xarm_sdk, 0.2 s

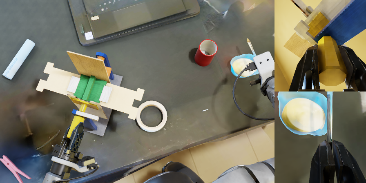R 201 -477 68, 45 -39 -80, -18 -92 35, 5. L 313 93 172, 68 -73 2, 52 46 -72, 26. Camera 96 35 979, 26 -15 -95, -49 -87 0
right.set_servo_cartesian([201.4, -477.0, 67.6, 156.4, -29.3, 0.7])
right.set_gripper_position(54)
left.set_servo_cartesian([312.8, 93.3, 172.2, -88.6, 43.9, -136.1])
left.set_gripper_position(277)

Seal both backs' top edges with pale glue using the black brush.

right.set_servo_cartesian([201.3, -477.2, 73.8, 156.8, -29.5, 0.2])
right.set_gripper_position(0)
left.set_servo_cartesian([312.9, 93.3, 172.2, -88.6, 43.9, -136.1])
left.set_gripper_position(0)
